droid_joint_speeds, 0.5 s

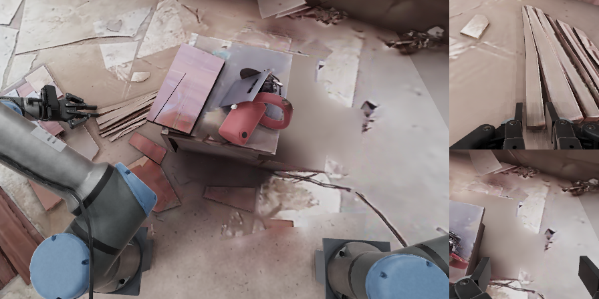R joints -71 -53 -111 -77 82 14, 373 -358 639, 50 2 -86, 3 -100 -1, 87. L joints -31 -144 -106 -57 52 139, 477 531 27, 29 -71 -64, -93 -38 0, 25. Camera 74 -4 959, 29 5 -96, 6 -100 -4

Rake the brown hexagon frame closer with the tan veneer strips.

[0.00, 0.00, 0.00, 0.00, 0.00, 0.00, 0.00, -0.02, -0.01, -0.01, 0.03, -0.01, -0.02, 0.71]
